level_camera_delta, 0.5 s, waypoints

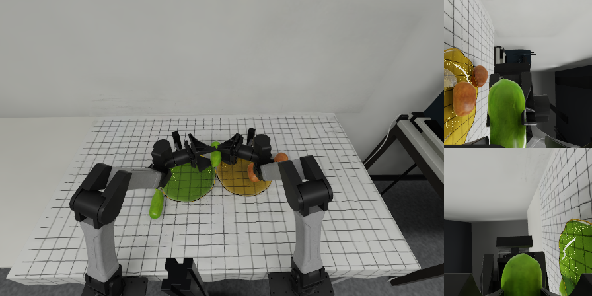R -29 639 524, -92 3 39, 1 100 -4, 35. L -32 627 492, 92 0 39, 0 -100 0, 74. Camera 810, 0 76 65, 100 0 0

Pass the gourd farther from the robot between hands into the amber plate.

R562526493493498431482 L387528430493499559491
